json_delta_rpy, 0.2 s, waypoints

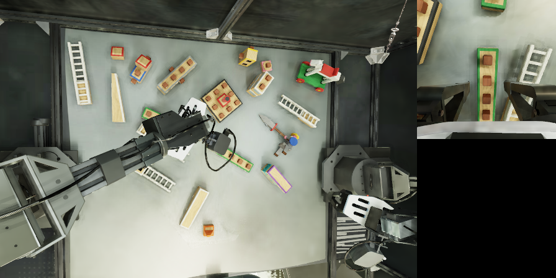R -25 -273 197, -1 1 -100, -34 -94 -1, 34. L 155 118 28, 0 0 -100, -93 38 0, 50. Camera 144 198 711, -3 -24 -97, 1 -97 24

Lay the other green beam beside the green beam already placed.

{"right": {"position": {"x": -0.1, "y": -0.2, "z": 0.0}, "grip": 0.64}, "left": {"position": {"x": 0.0, "y": 0.0, "z": -5.9}, "rotation": {"roll": 0.1, "pitch": 0.0, "yaw": -0.2}, "grip": 0.92}}
